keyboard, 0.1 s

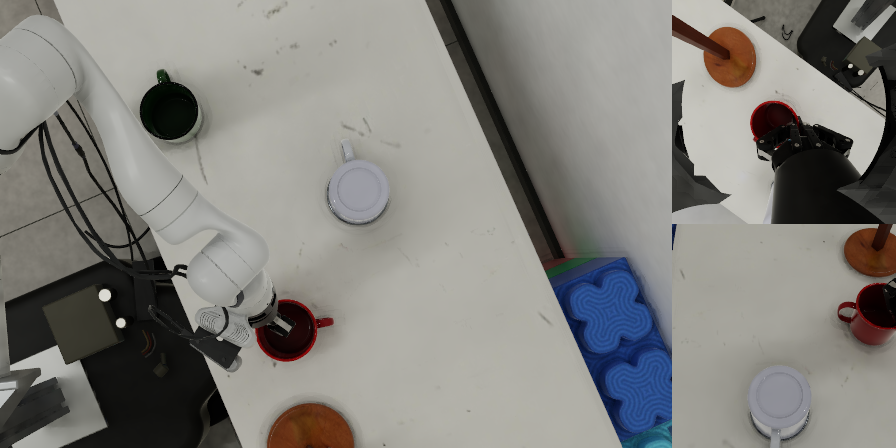R -124 1422 -92, 3 97 -23, -84 15 52, 8. Camera 1493, 0 100 4, 100 0 0

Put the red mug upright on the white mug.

> d2 r15 w3 x8
